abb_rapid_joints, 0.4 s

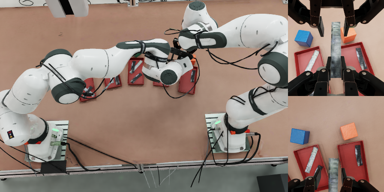R joints 9 -7 22 -141 3 134 55, 399 -283 185, 0 0 -100, -45 -89 -1, 44. L joints -68 45 -5 -79 61 142 -88, 336 -256 181, 63 -31 -71, -45 -89 -1, 19. Camera -308 -25 1214, 40 -2 -92, -5 -100 0
T_ROB_R: MoveAbsJ [9.0,-7.5,21.9,-141.2,3.3,134.4,54.9], vmax, fine, tool0;
T_ROB_R: g_MoveTo 44.4;
T_ROB_L: MoveAbsJ [-67.7,44.5,-4.9,-78.6,61.4,141.6,-88.4], vmax, fine, tool0;
T_ROB_L: g_MoveTo 19.3;

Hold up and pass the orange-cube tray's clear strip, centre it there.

T_ROB_R: MoveAbsJ [9.0,-7.6,21.8,-140.8,3.4,133.6,54.7], vmax, fine, tool0;
T_ROB_R: g_MoveTo 44.6;
T_ROB_L: MoveAbsJ [-67.7,44.5,-4.7,-78.6,61.4,141.6,-88.4], vmax, fine, tool0;
T_ROB_L: g_MoveTo 0.0;
